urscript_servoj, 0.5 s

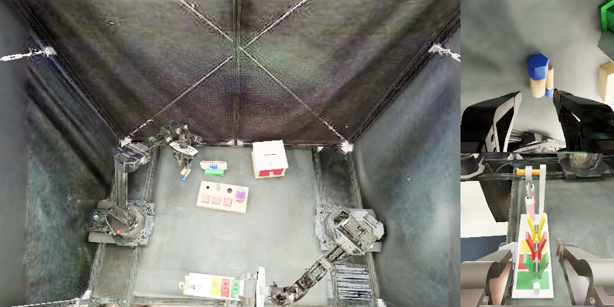R joints 45 14 22 -85 41 -68, -249 -18 152, 6 86 -51, 100 -7 0, 46. L joints 62 30 2 -12 86 9, 286 260 42, -51 4 -86, -49 -83 25, 39. Camera -231 -4 1239, 44 2 -90, 3 -100 -1
servoj([0.7773, 0.2506, 0.3791, -1.4770, 0.7121, -1.1842]) # right
rq_move(34) # right
servoj([1.0799, 0.5275, 0.0357, -0.2157, 1.4940, 0.1515]) # left
rq_move(65) # left

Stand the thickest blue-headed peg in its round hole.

servoj([1.0811, 0.5517, 0.0354, -0.2240, 1.4785, 0.1536]) # left
rq_move(60) # left
